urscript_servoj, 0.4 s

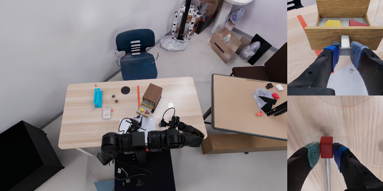R joints 11 56 -51 88 16 39 -43, 176 -245 25, 1 2 -100, 98 -20 0, 16. L joints 11 -22 46 90 -13 16 -12, 259 -8 137, 84 -50 -21, -51 -86 0, 12. Camera -188 -4 1346, 46 -3 -89, -7 -100 -1
servoj([0.1833, 0.9860, -0.8895, 1.5416, 0.2750, 0.6885, -0.7561]) # right
rq_move(213) # right
servoj([0.1894, -0.3809, 0.7971, 1.5741, -0.2313, 0.2731, -0.2123]) # left
rq_move(221) # left

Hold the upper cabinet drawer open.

servoj([0.2487, 0.9709, -0.9829, 1.4704, 0.2693, 0.6736, -0.7076]) # right
rq_move(255) # right
servoj([0.1894, -0.3809, 0.7975, 1.5741, -0.2330, 0.2735, -0.2129]) # left
rq_move(255) # left
